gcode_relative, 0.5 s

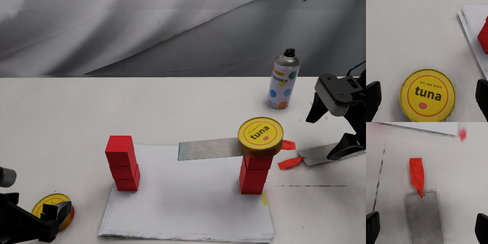R 401 -279 73, 2 36 -93, 99 9 5, 94. L 252 259 74, 74 -13 -66, -17 -98 0, 97. Camera 10 -13 488, 73 4 -69, 1 -100 -4

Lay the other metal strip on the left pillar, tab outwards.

T1 G91 G1 X-2.4 Y8.3 Z-43.7 A-2.8 B2.2 C1.7 S71.7
T2 G91 G1 X4.7 Y-1.6 Z-20.8 A0.6 B2.5 C-0.4 S97.7
